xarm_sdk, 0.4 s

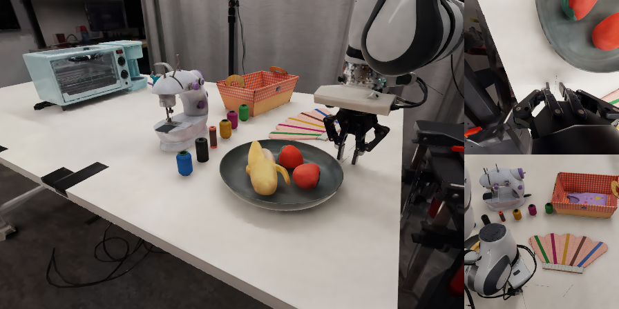R 357 -69 12, 0 -1 -100, 95 -31 0, 31. Camera 390 518 320, 36 -80 -49, -92 -39 -3
arm.set_servo_cartesian([356.6, -69.5, 12.5, -180.0, 0.4, 71.7])
arm.set_gripper_position(295)

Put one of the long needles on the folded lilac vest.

arm.set_servo_cartesian([356.6, -69.4, 12.4, -180.0, 0.4, 71.8])
arm.set_gripper_position(263)
